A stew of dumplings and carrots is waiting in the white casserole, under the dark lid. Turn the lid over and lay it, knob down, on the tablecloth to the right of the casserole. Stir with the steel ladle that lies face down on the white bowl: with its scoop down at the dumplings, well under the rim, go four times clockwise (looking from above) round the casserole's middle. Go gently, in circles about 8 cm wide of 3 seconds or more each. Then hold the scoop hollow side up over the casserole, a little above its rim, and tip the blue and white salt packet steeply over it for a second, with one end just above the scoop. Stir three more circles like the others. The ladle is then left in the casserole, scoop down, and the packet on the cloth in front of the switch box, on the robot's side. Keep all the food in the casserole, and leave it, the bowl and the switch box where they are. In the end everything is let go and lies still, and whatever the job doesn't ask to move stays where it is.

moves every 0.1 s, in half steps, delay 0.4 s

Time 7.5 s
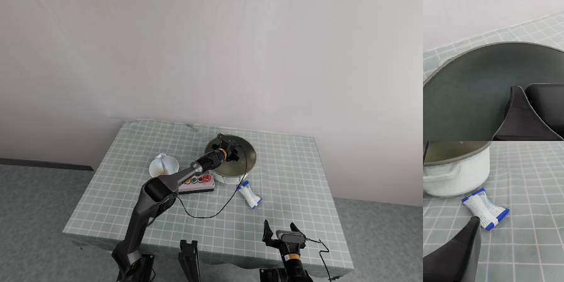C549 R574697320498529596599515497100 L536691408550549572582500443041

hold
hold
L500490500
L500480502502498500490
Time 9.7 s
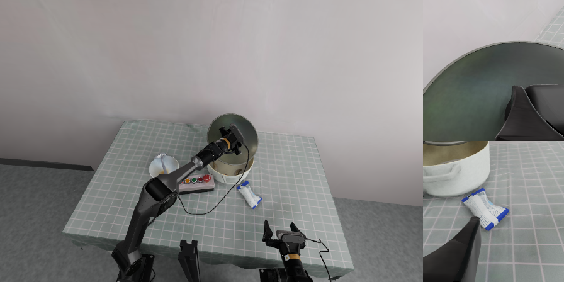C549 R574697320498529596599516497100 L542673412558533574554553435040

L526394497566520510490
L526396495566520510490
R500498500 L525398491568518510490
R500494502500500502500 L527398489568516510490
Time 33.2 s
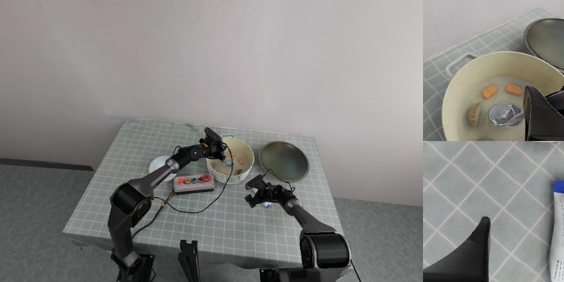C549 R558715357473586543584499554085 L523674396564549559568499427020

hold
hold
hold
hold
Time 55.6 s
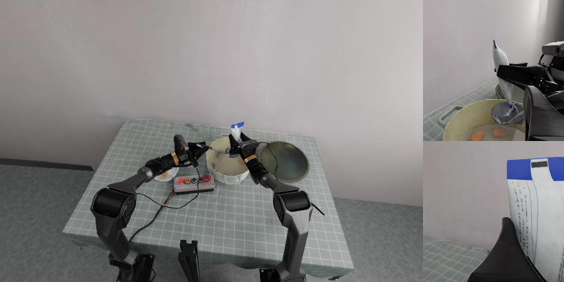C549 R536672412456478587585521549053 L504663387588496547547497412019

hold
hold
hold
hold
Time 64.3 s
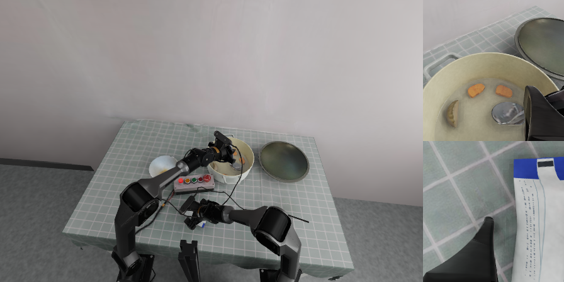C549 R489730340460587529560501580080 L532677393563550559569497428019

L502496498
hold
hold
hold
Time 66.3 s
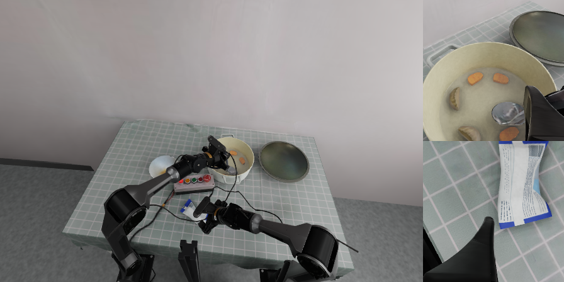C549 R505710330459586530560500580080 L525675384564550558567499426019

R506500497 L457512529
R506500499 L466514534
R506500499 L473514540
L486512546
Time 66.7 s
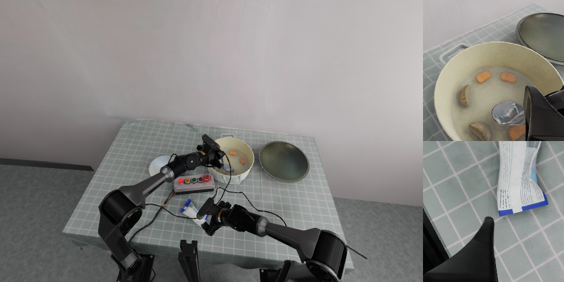C549 R507708328459586530560500580080 L519674388564549560568500427019

L492514549
L502514550
L510516549
L520516544
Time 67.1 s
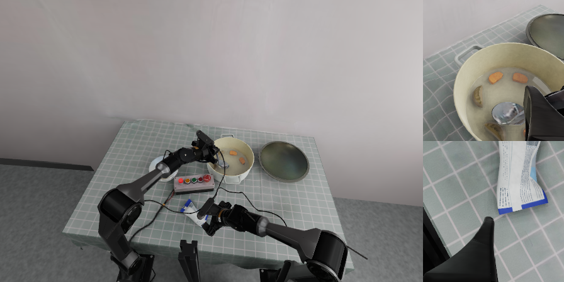C549 R508708328460587530560500580080 L514674393564548560568501427019

L525516539
L532518530
L539518523
L546518510
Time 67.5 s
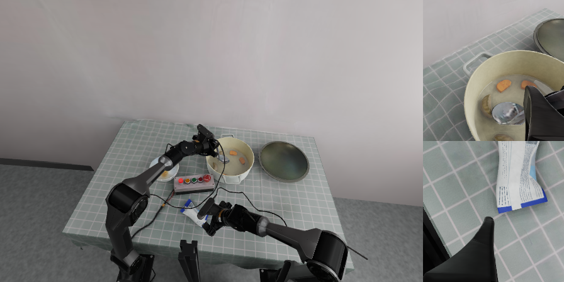C549 R508708328460587530560500580080 L516674401564548560568500427019

L548516500
L547516490
L546516484
L539516477
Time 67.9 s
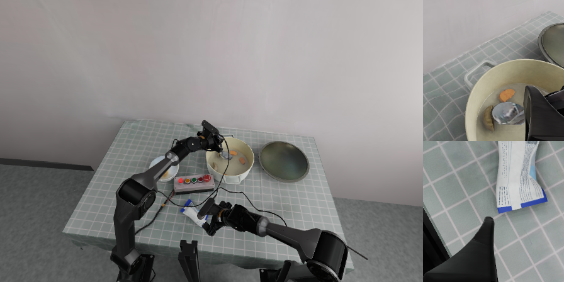C549 R508708328460587530560500580080 L522674406564548560569500427019

L535516472
L524514467
L517512462
L505508457
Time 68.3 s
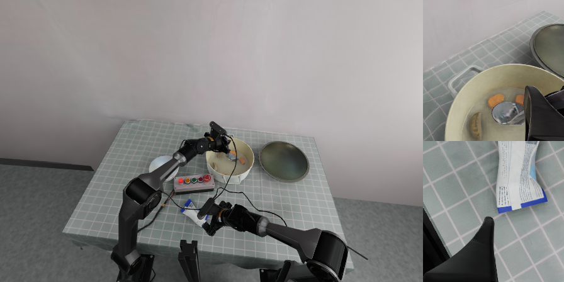C549 R508708328460587530560500580080 L530674403564550559568500427019

L497504456
L485504460
L479504462
L470506467
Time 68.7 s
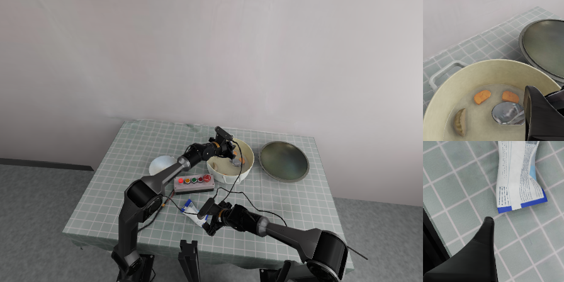C549 R508708328460587530560500580080 L533676396563551558568499427019

L464506472
L461508481
L456508489
L454508500
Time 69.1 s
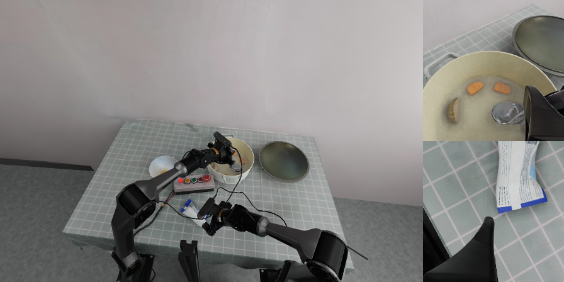C549 R508708328460587530560500580080 L530675389563551558568499427019

L451508508
L454508516
L454508522
L457510529
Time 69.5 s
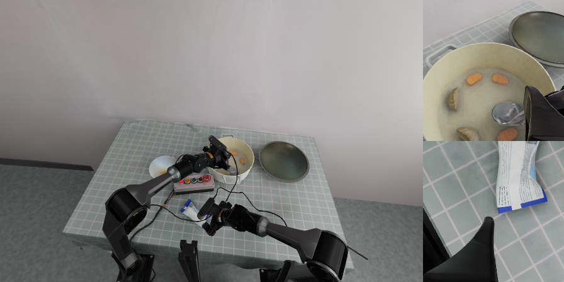C549 R508708328460587530560500580080 L525675384564551558567499426019

L460512531
L468512536
L475512541
L486512548
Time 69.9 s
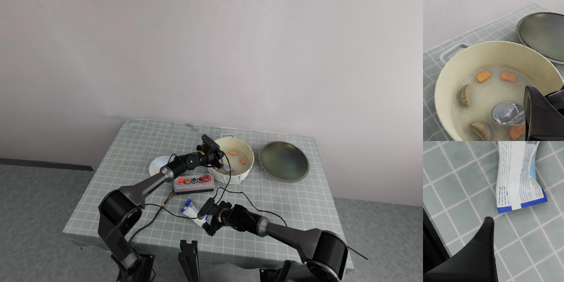C549 R508708328460587530560500580080 L518675388564549559568500427019

L492514551
L504516550
L512516547
L521516542
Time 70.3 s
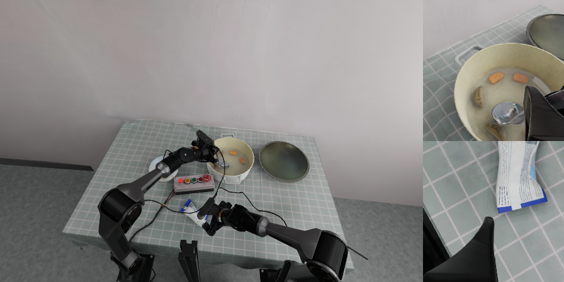C549 R508708328460587530560500580080 L514674394564548560568500427019

L527516539
L532518530
L541518519
L547518506
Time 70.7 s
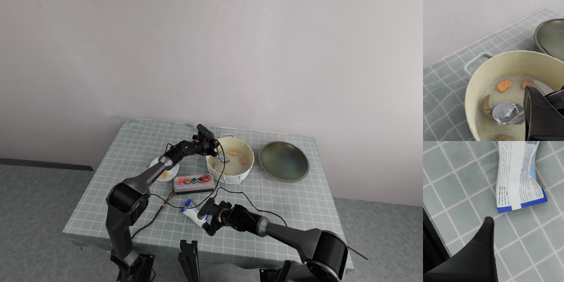C549 R508708328460587530560500580080 L516674402564548560568500427019

L550518500
L547516490
L544516482
L539516475
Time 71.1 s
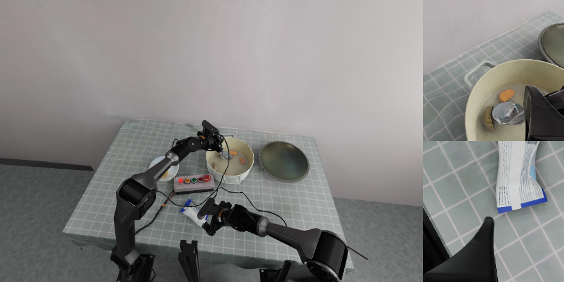C549 R508708328460587530560500580080 L522674406564548560569500427019

L535514472
L524512467
L515512462
L503510457
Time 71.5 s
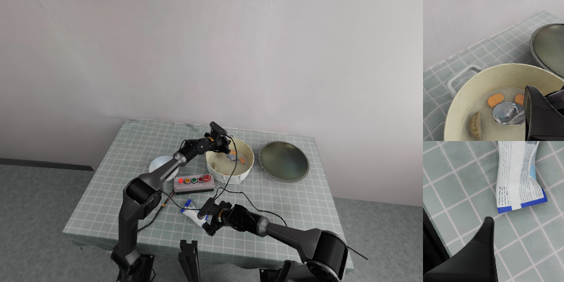C549 R508708328460587530560500580080 L530675402564550559568500426019

L495506456
L485504460
L477504463
L468506468
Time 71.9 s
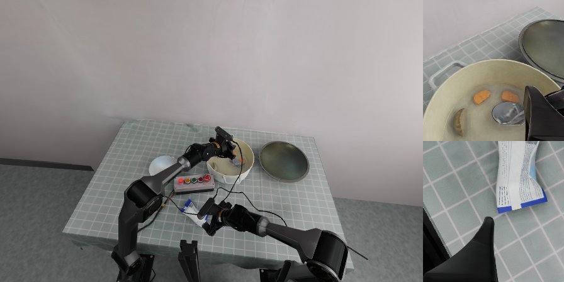C549 R508708328460587530560500580080 L533676396563551558568499427019

L462506472
L460506483
L457506491
L454508502
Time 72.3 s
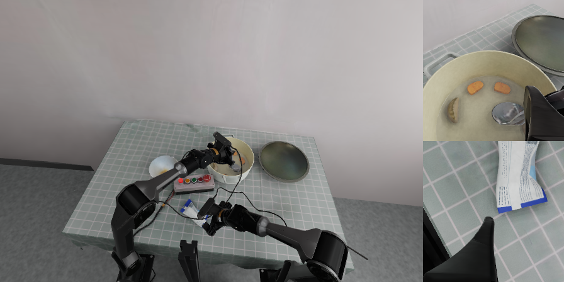C549 R508708328460587530560500580080 L530675388563551558568499427019

L455508510
L465508510
L471508514
L473510513
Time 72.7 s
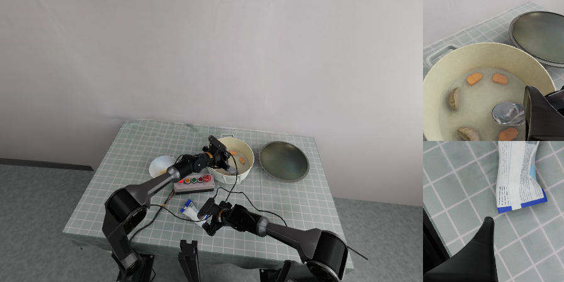C549 R508708328460587530560500580080 L525675384564550558567499426019

L473510513
L477512511
L477514511
L479514511
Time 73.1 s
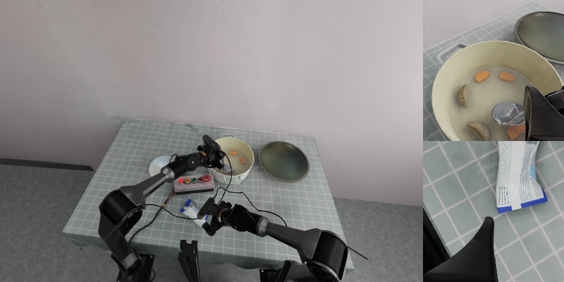C549 R508708328460587530560500580080 L520675386564549559568500426019

L479514509
L483514506
L488514503
L492514501
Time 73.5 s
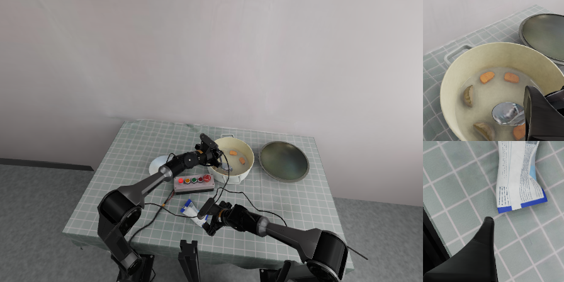C549 R508708328460587530560500580080 L518674388564548560568500427019

L492514501
L492514501
L492514501
L494512501
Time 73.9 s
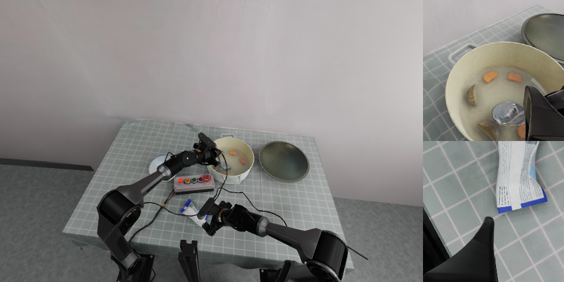C549 R508708328460587530560500580080 L517674389564548560568500427019

L498510498
L498506500
hold
hold
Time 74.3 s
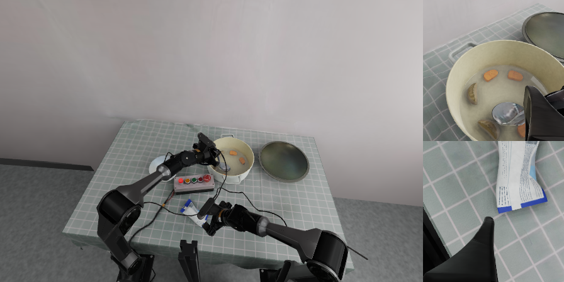C549 R508708328460587530560500580080 L516675389564549559568499427019

hold
hold
L503504494502498502490
L505506489506494503490
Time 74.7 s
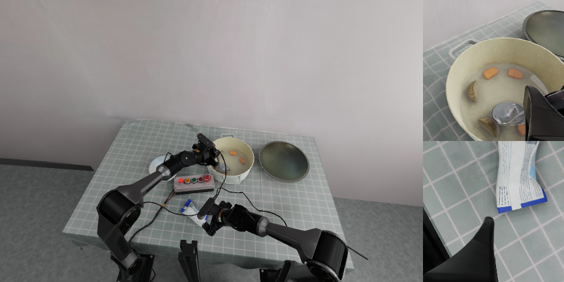C549 R508708328460587530560500580080 L515676389564550559568499427019

L504512481516488502490
L507510473526486501490
L501516472534484500490
L501512476530492496490
L498514470535494490490
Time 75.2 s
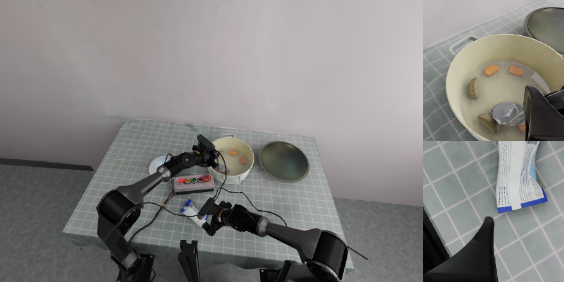C549 R508708328460587530560500580080 L515678387561549562570501429019

L492522469538500483490
L484526468543504476490
L477530477534512468490
L474530483527518458490
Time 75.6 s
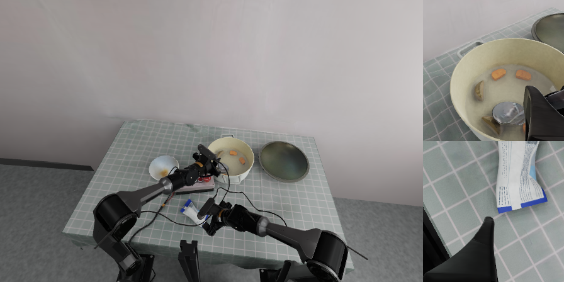C549 R508708328460587530560500580080 L515680382557538573575511435019

L475524491515520458490
L477520491509522461490
L487512492504518469490
L493506493501514478490
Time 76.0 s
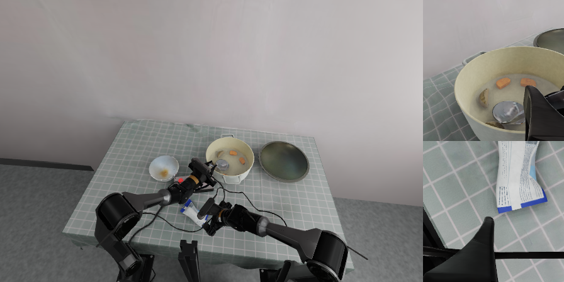C549 R508708328460587530560500580080 L510687379562515577576513436019

L501498492500510486490
L505496491501506492490
L505494493501504494514
L505496493501504496513
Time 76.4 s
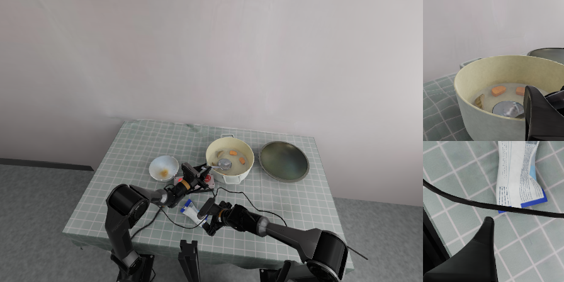C549 R508708328460587530560500580080 L506691379569503573573502431019

L505496493501504496510
L505498493
L503502496
L501504496
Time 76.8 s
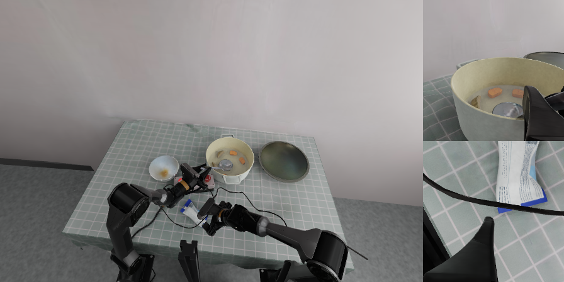C549 R508708328460587530560500580080 L506690379570501572572501430030

L501504496500502500530
L500504496500502500530
L491490493502500500515
L484478488504498498500
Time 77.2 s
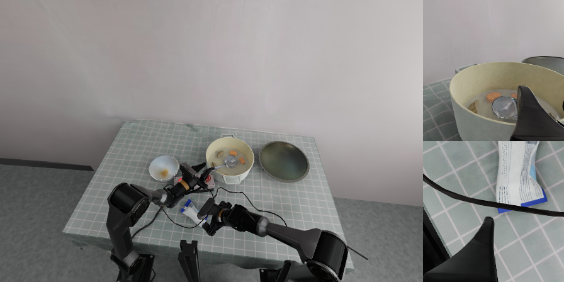C549 R508708328460587530560500580080 L506689378570499571571500430031

L473454475507496495500
L462436466511496495500
L455426459515494492500
L450426456515494492500
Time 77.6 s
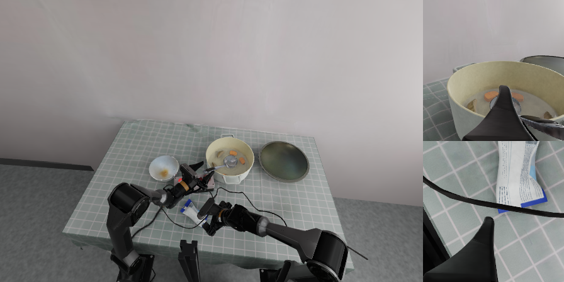C549 R508708328460587530560500580080 L505689377571499571571500429060

L456438457513496492500
L459448463511494495500
L475468477508496497500
L487484490
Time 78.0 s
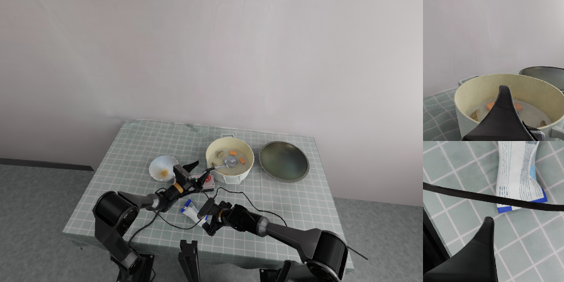C549 R508708328460587530560500580080 L499679370569491571572502430060

L494494499
L496496500
L496494500
L496494500
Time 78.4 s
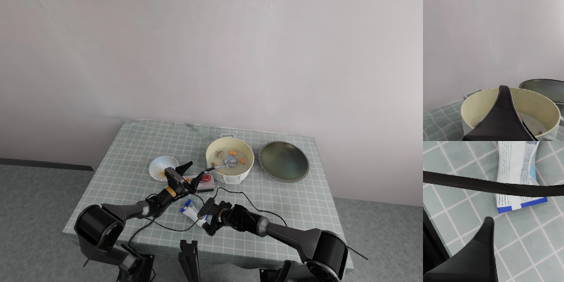C549 R508708328460587530560500580080 L495673366568486572573503432060

L496496500
L496500502
hold
hold
hold
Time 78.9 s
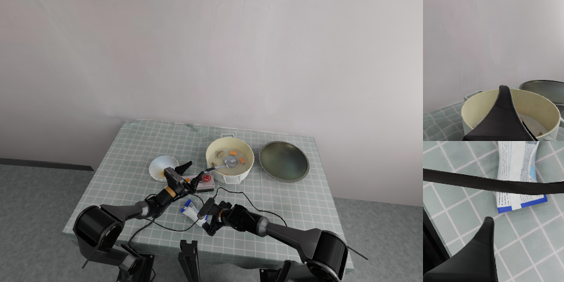C549 R508708328460587530560500580080 L495672365568485572573503432060

hold
hold
hold
hold
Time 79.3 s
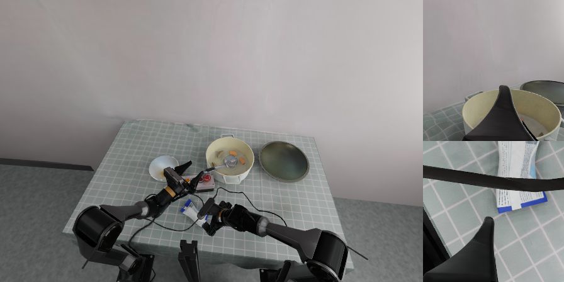C549 R508708328460587530560500580080 L494672366568485572573503432060

hold
hold
hold
hold
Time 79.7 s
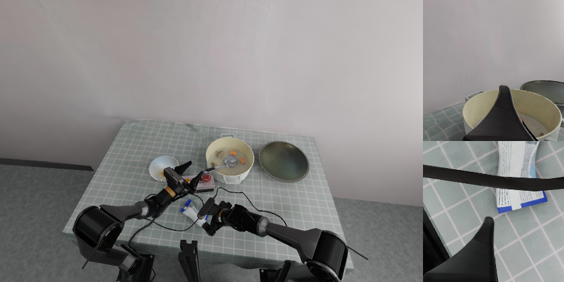C549 R508708328460587530560500580080 L494672366568485572573503432060

hold
hold
hold
hold
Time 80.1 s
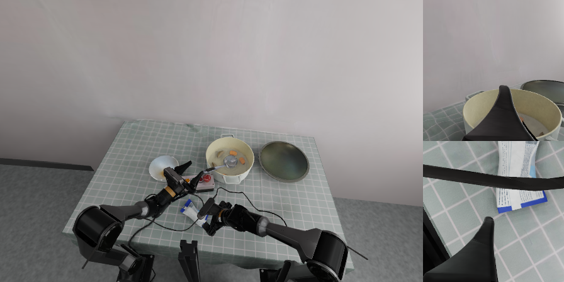C549 R508708328460587530560500580080 L494672366568486572573503432060

done
